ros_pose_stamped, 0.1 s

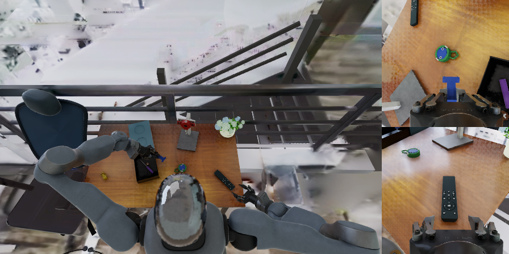R 265 -290 38, 58 51 -64, 66 -75 1, 65. L 452 177 108, 8 -59 -81, -52 67 -54, 18. Camera -94 -32 1268, 55 1 -84, -1 -100 -1
right_pose: {position: {x: 0.2651, y: -0.2902, z: 0.0376}, orientation: {x: -0.846, y: -0.322, z: -0.398, w: 0.147}}
right_gripper: {position: 0.0651}
left_pose: {position: {x: 0.4516, y: 0.1766, z: 0.1085}, orientation: {x: 0.267, y: -0.912, z: 0.308, w: 0.048}}
left_gripper: {position: 0.0177}

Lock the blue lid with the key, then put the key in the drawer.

right_pose: {position: {x: 0.2650, y: -0.2903, z: 0.0376}, orientation: {x: -0.847, y: -0.321, z: -0.398, w: 0.147}}
right_gripper: {position: 0.0656}
left_pose: {position: {x: 0.4578, y: 0.1947, z: 0.1061}, orientation: {x: 0.343, y: -0.885, z: 0.306, w: 0.068}}
left_gripper: {position: 0.0000}
